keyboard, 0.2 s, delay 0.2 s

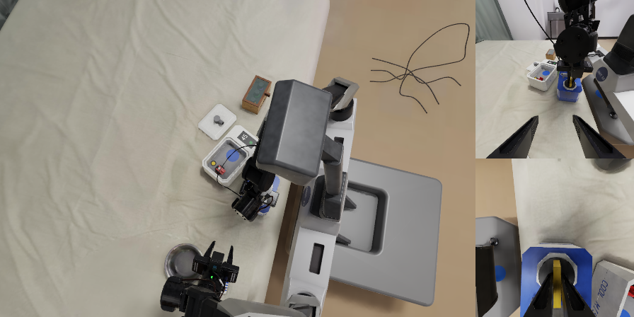R 66 935 145, -1 100 -2, -93 0 35, 8. L -44 816 -13, 18 70 69, 97 0 -26, 46. Camera 1051, 0 96 29, 100 0 0

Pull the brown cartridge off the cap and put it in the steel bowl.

R> r12 j1 x8
